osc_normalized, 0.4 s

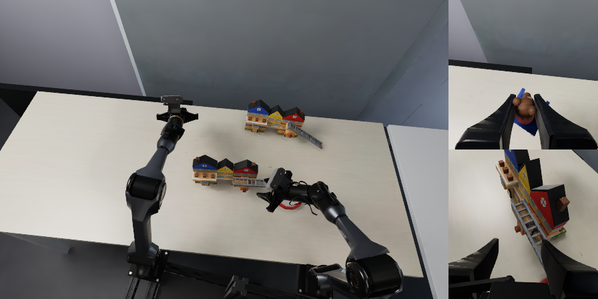R 265 -86 174, 32 69 -65, 90 -43 0, 56. L 567 283 191, 84 12 -53, 14 -99 0, 22. Camera -120 43 1056, 51 3 -86, 10 -99 3

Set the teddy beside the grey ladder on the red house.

[0.000, 0.000, 0.000, 0.000, 0.000, 0.000, -0.15, -0.290, -0.198, 0.230, 0.010, -0.018, -0.191, 0.68]
